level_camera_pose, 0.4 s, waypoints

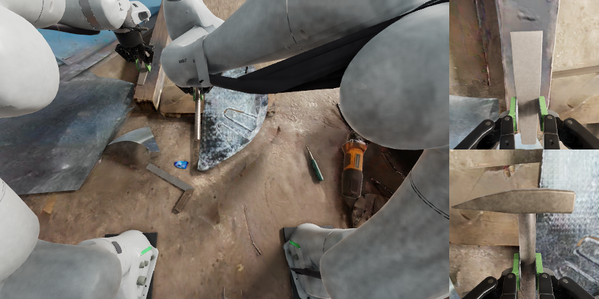R -91 591 458, 0 100 0, 100 0 3, 21. L -307 573 582, 0 100 -1, 100 -1 -5, 30. Camera 710, 1 93 38, 100 -2 0
R477648364500600500600500503021 L423643395500600499600499495030

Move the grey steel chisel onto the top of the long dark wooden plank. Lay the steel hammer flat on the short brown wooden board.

R477648364500600500600500503000 L423653396500600499600500495000
